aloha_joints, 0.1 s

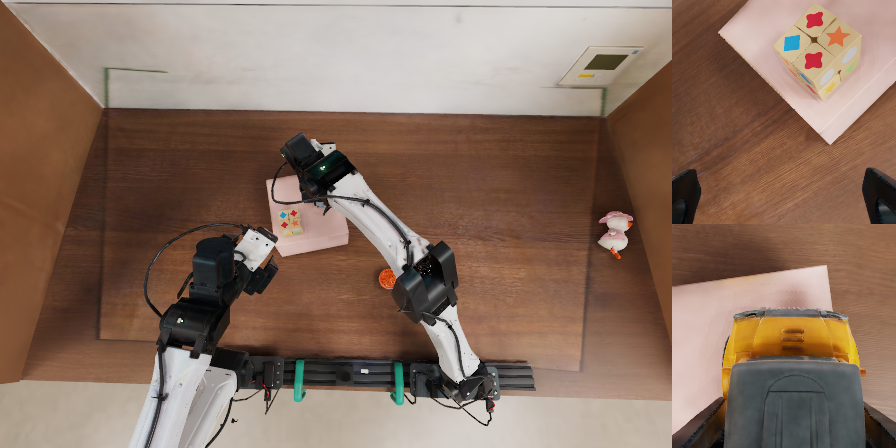R joints 41 133 128 -67 14 33, 424 61 149, 38 2 -93, 9 -100 2, 57. L joints -9 46 41 -40 1 27, 252 206 201, 69 -12 -72, -47 -83 -31, 80. Camera 66 16 903, 33 2 -94, 3 -100 -1
[-0.155, 0.805, 0.711, -0.703, 0.015, 0.477, 0.80, 0.721, 2.325, 2.235, -1.168, 0.251, 0.583, 0.57]

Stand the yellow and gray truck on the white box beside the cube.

[-0.157, 0.808, 0.704, -0.698, 0.010, 0.476, 0.80, 0.741, 2.300, 2.187, -1.118, 0.243, 0.541, 0.17]
